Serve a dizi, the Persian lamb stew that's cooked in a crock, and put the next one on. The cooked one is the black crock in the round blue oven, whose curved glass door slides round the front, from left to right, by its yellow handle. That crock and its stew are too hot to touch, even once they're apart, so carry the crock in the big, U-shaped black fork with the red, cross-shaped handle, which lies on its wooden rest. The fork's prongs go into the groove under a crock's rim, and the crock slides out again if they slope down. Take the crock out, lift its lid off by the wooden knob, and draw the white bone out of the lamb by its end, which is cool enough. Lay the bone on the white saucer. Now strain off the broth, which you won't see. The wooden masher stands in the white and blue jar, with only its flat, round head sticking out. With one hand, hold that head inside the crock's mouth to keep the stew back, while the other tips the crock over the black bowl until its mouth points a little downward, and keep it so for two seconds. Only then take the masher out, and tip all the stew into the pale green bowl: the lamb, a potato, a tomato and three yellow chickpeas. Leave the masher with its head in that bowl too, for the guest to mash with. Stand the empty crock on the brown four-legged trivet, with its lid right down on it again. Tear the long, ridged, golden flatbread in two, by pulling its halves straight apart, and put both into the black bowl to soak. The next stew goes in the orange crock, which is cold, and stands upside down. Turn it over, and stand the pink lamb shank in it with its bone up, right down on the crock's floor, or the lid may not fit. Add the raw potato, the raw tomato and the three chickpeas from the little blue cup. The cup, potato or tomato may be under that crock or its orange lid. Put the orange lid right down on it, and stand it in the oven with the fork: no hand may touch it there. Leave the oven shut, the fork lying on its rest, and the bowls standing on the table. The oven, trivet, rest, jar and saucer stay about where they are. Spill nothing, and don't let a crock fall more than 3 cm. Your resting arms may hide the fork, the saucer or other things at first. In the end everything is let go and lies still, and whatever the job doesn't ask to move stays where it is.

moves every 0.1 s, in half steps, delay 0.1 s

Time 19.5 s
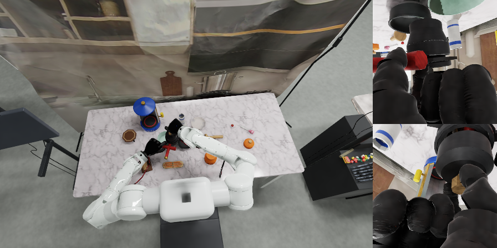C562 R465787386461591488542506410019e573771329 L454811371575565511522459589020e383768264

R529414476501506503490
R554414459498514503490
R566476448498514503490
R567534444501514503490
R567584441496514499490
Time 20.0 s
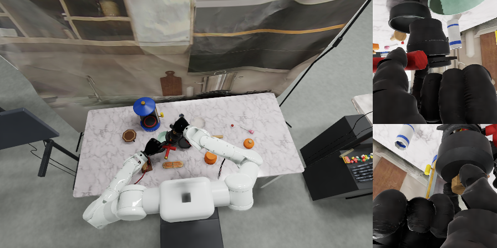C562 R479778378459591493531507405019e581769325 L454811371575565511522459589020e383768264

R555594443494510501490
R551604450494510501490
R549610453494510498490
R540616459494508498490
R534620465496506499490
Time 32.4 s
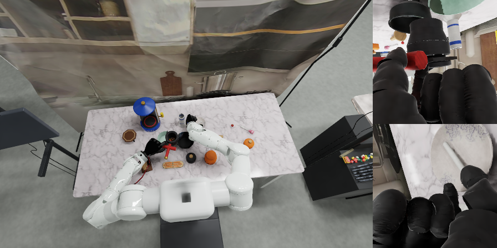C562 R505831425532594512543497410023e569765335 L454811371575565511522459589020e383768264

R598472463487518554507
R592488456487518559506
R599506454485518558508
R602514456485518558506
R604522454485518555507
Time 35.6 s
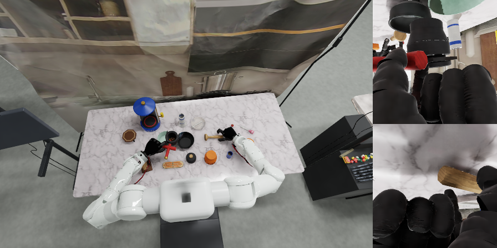C562 R552845404433574494508500400044e600765305 L454811371575565511522459589020e383768264

R496506499
hold
hold
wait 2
R499500502500500500460
R497500501500500500460
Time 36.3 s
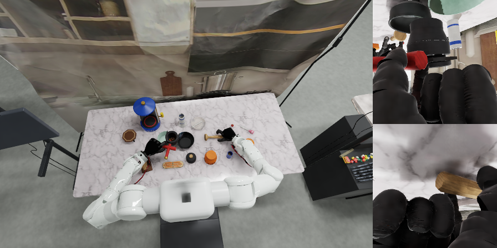C562 R552846404433574494508500400031e599766306 L454811371575565511522459589020e383768264

R497498501500500500482
R496500499500500500487
R497500498500500500487
R498500499500500500487
R499476497 L511498502503500509490
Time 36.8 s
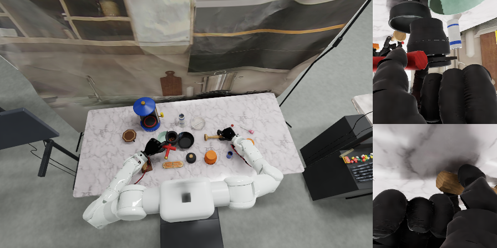C562 R551845404433574494508500400017e601764305 L454811371575565511522459589020e383768264

R499452497 L518496505506498519490
R489420495507502493490 L526492508510498524490
R479402488513502487490 L528494509511500527490
R455398474522500479490 L529494510511500527490
R443404466527502470490 L531492511511498527490
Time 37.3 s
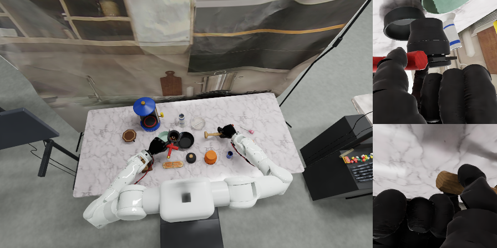C562 R550827403443582504505509401017e608756301 L459811373558579518530458586020e383769265

R428412456530502467490 L532490510511498527490
R431418456532504466490 L532490510512500525490
R429422454531502468490 L530490509512500525490
R432426454530502467490 L529492510511498527490
R433422459531504465490 L532492510511498527490
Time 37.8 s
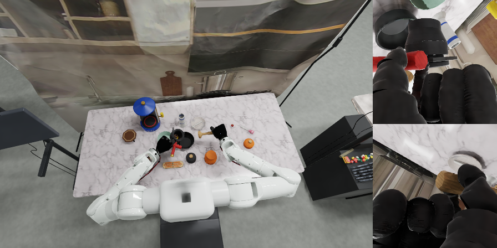C562 R535806394474591532509536407017e611751299 L465810375536589527539459582020e385772269

R430422460530504467490 L532490510512500525490
R432422458531504468490 L532490510512500525490
R435422461531504468490 L532492510511498527490
R426440467529504469490 L533494508510498524490
R420454475527504470490e422592519 L530492509510500521490
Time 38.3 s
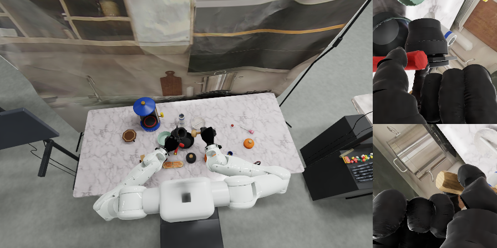C562 R520786386505580560520558421017e603761304 L472809378513592537548461579020e390776274

R432494490514504483490e429576512 L517496504504500512490
R447530503501502496490 L509496501
R474526506
R493508503
hold
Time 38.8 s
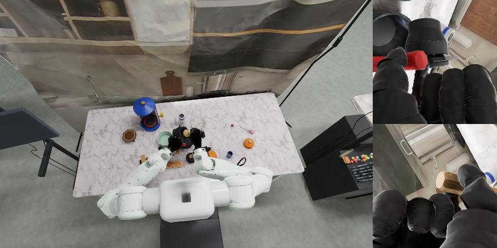C562 R509787385512576564524561424017e591774307 L474808379508592538550463578020e392778277

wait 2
R496510507503502502490
R492522512
R486530510501500503490
R484526509
R483522508
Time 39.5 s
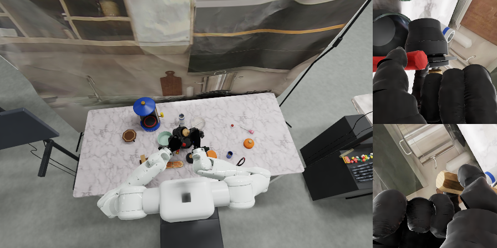C562 R507790387511574566522563425017e589775308 L474808379508592538550463578020e392778277

R483518508
R482516509
R480514508
R492514504499504509490 L500500500501500506490
R502514501496506517490 L501500498504498512490
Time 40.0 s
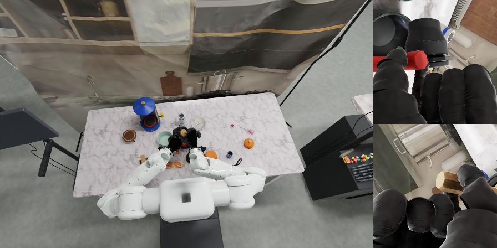C562 R502795389510575566520563425017e584778308 L474808379506592539550463578020e393779277

R510520500489508524490 L504500498506498516490
R510522500488510528490 L508502496505498521490
R512524501486510534490 L508502496505496525490
R512530501482510536490 L509500497506496526490
R515530503480510540490e499514463 L512500496507496529490
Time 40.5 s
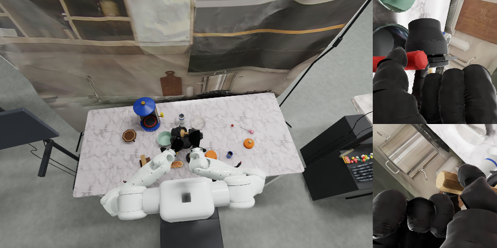C562 R505801389493583556497556417017e584780305 L474808378486589544554470578020e397781281

R512532503479510541490e498518453 L512502496507496532490
R515536503477510545490 L513504495509496533490
R512536503476506546490 L512506496509496533490
R514536505477502545490e503510446 L513508495508496534490
R513536506477502545490e493518432 L512508496508496534490
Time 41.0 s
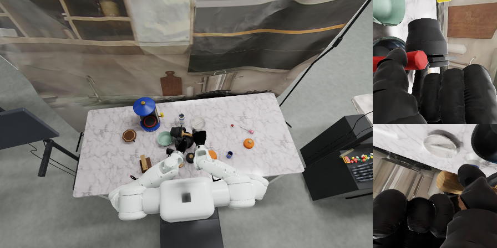C562 R506810390460583538477531408017e585781297 L476809378458576549558481579020e405785286

R515542506472500544490 L515510496508496534490
R514538507475498541490 L512510496508494534490
R512536508477496538490 L512510496507494532490
R507536507478494536490 L512510496507496529490
R507532507481494531490 L509510497506496526490
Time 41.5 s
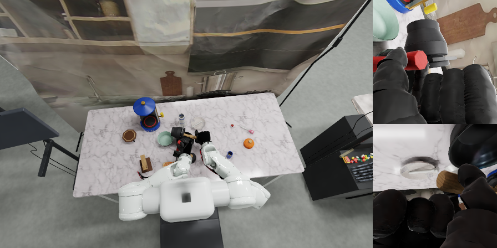C562 R506820391430569517475500403017e584783287 L479810377436556552558492581020e414788290

R505528506483494529490 L508510498505496525490
R503524507490496522490 L506508499505498521490
R504518508496498517490 L506506499503498517490
R502510501498498511490 L501504498500498510490
R504506501
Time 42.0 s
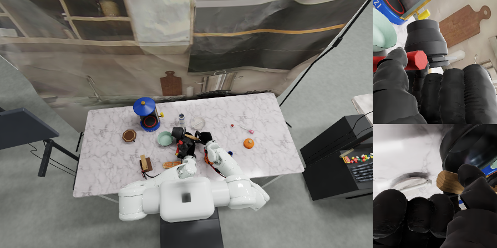C562 R506825392418556509481488403017e583784286 L480811376427544552557498582020e419789292

hold
hold
hold
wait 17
R501492498502502489490 L499500502498502492490
R504484498505506482490 L496498502497502483490
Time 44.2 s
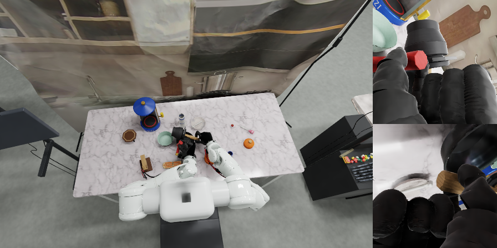C562 R507825392419558510479489403017e583784286 L480812376427545552558498582020e418789292

R500470493512508472490 L492492502495504475490
R498464492519508465490 L492490502493504471490
R494458491525508459490 L488488504492504466490
R492456490528506456490 L488488504491506460490
R485452490527502453490 L485488504489506459490
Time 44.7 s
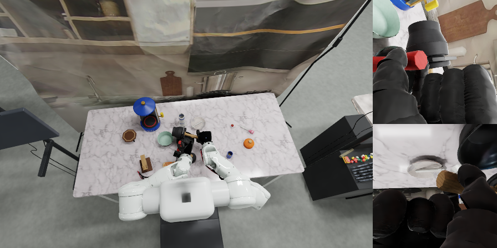C562 R509816391445578530471515406017e584783289 L479811377445566551559488579020e410786289

R484452492528502449490 L487488505489506459490
R483452493528498451490e478510521 L486488507491504460490
R481456492527494453490e471516500 L486490507491504460490
R487466491521496459490 L487492505493504464490
R487470494518494459490 L488492504493504468490
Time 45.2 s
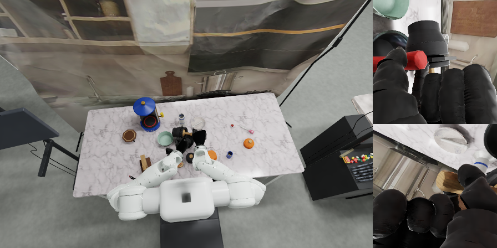C562 R507805390482585550486548414017e582784294 L476809378475585546557474578020e399782284

R488474497515494467490 L491494503494502474490
R489478498512494475490 L492494504497502479490
R514478490506496487490 L496496502499502487490
R537474484e537482481 L497498501
R554470481497500501490e548474475
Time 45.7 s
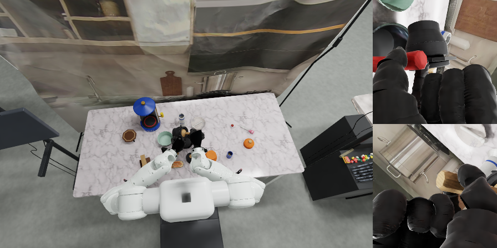C562 R509798388496582557499557418017e582784296 L475809378489589543555469578020e395780281

R557468481492502504490
R513496499475504512490
R465526515458504520490
R442532528454506525490
R444532532455506523490
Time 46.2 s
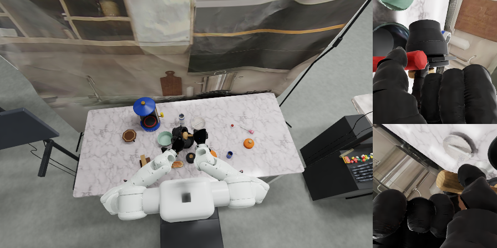C562 R510801387488593536493535407017e583782296 L475809378489589543554469578020e394779281

R437542529457504521490 L480498501
R432548529459504521490 L454498503498500499490
R443550519474504514490 L432498507
R457548514489502505490 L428496509
R475530505 L419502508499498502490
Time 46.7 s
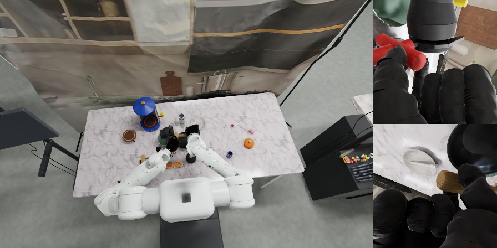C562 R494814393473596505486502401017e567787306 L463809379490590543554469578018e387773278

R492510502 L414504509
L416504510
L413506511498498503490
L413506511
L413504511
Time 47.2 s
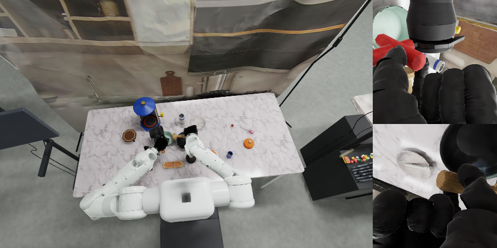C562 R493815393473596505486501401017e564788306 L444809381490591541554471579018e377761274

L419504508498496503490
L425506507
L455502506
L479502503
hold
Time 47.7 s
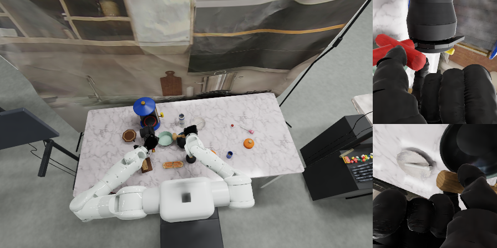C562 R493815393473596505486501401017e564788306 L431810382488591540553472580018e372753272

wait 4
L511504495500504500490
L523506491497508501490
L532510485496510499490
L533506486497512501490
L533506486497512501490
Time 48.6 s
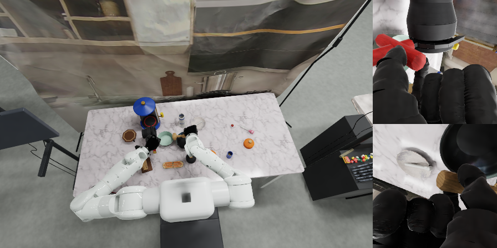C562 R493815393473596505486501401017e564788306 L435812380490592539558474577018e373754272

L533504486497512501490
L535504485497512501490
L533506486497510501490
L526506491498506506490
L518506495498502513490
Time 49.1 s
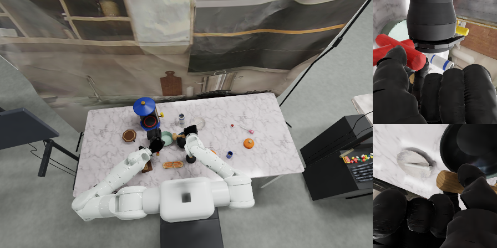C562 R493815393473596505486501401017e564788306 L442813377490592538564477573018e374757273

L517506500499498519490
L522504500499498523490
L527504499498498528490
L530504501500498532490
L533504501500498532490
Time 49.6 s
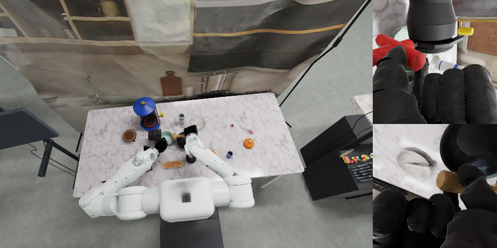C562 R493815393473596505486501401017e564788306 L445815377467587536565494576018e379764278

L532506500498498532490
L530506501498498532490
L529508503500498532490
L528510502500498529490
L524510500498498528490
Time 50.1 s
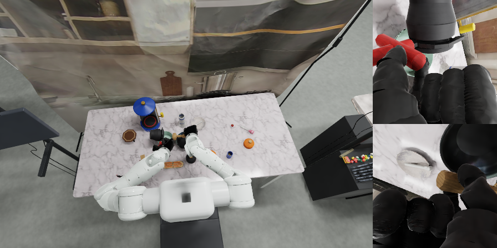C562 R493815393473596505486501401017e564788306 L450817378442574533561514578018e390774286

L519508501499500523490
L516506501500500517490
L509504501500500510490
L506502502
hold
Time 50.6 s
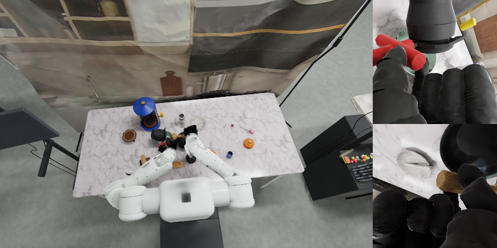C562 R493815393473596505486501401017e564788306 L453819378433567532559522578018e397779290

hold
hold
hold
L494494498500502486490
L487488498500504471490
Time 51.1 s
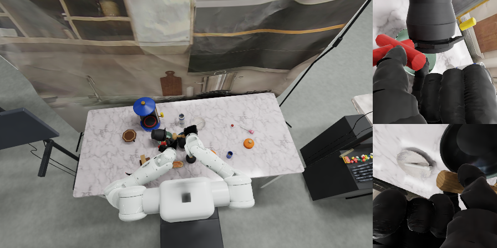C562 R493815393473596505486501401017e564788306 L454819378436570533560519577018e394776288

L470482499502504458490e423442464
L462480499503504449490
L455478498503504449490
L455482498503506449490
L461486500503504456490
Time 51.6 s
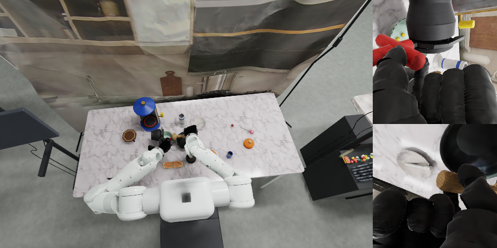C562 R493815393473596505486501401017e564788306 L448814377476590537567488573018e379763280

L461492500501502467490
L479498498500502483490
L487502501
hold
hold
